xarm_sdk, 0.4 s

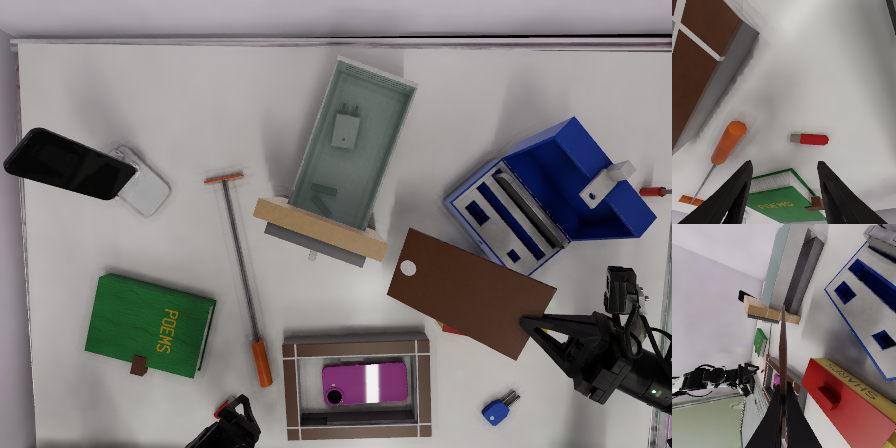R 371 -236 150, 34 85 -40, 18 -48 -86, 5. L 175 193 55, 10 5 -99, -73 68 -3, 65. Camera 537 8 599, -8 2 -100, 0 -100 -2
right.set_servo_cartesian([371.3, -235.9, 150.1, -114.8, -18.3, -13.6])
right.set_gripper_position(45)
left.set_servo_cartesian([175.0, 193.3, 54.7, -178.0, 6.1, -133.0])
left.set_gripper_position(582)

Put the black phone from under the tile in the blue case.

right.set_servo_cartesian([371.4, -235.9, 150.3, -114.8, -18.2, -13.5])
right.set_gripper_position(0)
left.set_servo_cartesian([190.4, 80.0, 105.1, -179.3, 2.8, -106.6])
left.set_gripper_position(690)
